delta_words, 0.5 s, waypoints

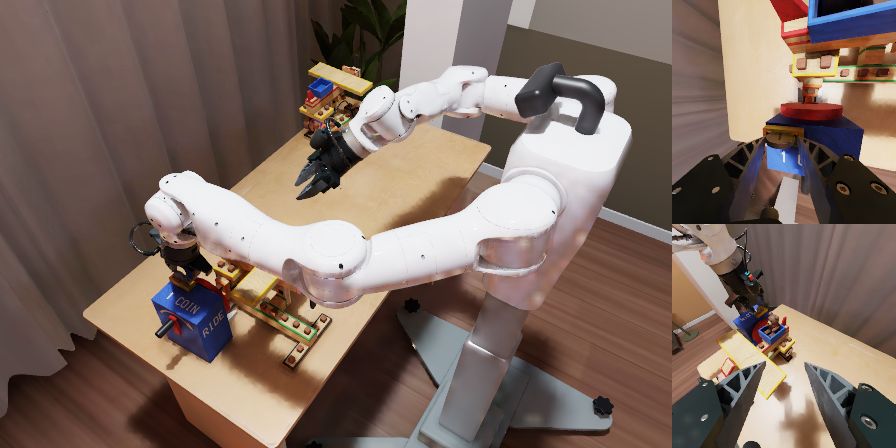R -81 730 831, -74 66 -14, -13 6 99, 48. L -336 846 685, -23 96 14, 83 27 -50, 35. Camera 1036, 0 71 70, 100 0 0

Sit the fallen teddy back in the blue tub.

R near 1 tipaway 0 open 1 L left 1 up 1 tipaway 0 open 14
